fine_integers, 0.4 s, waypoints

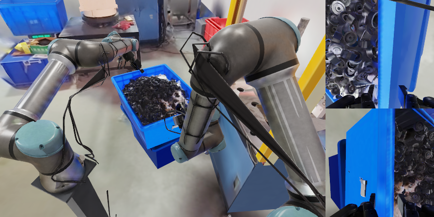R 493 61 553, 46 54 -70, 46 53 72, 42. L 834 454 554, -4 -67 -74, 51 62 -59, 43. Camera -193 -134 1236, 69 29 -66, 38 -92 0
49282,6130,55345,9327,25056,10578,4174,83444,45359,55448,7596,26854,-10563,4296

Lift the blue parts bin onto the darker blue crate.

49198,5971,55110,9370,25085,10470,4711,83470,45456,55553,7608,26775,-10611,4689
